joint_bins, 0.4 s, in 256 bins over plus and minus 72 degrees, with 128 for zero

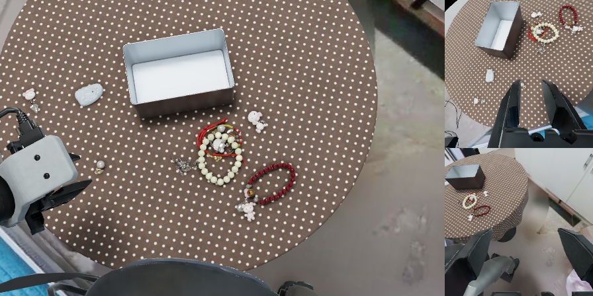R joints 20 -36 -72 -47 25 74 80, 156 -277 192, 75 35 -56, 36 -93 -10, 82. L joints 14 59 42 -56 -19 59 -65, 194 198 140, 49 -43 -76, -79 -59 -17, 25. Camera 103 7 718, 25 4 -97, 16 -99 0

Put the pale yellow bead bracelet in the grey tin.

128 128 128 128 128 128 128 255 51 159 32 135 131 128 137 75
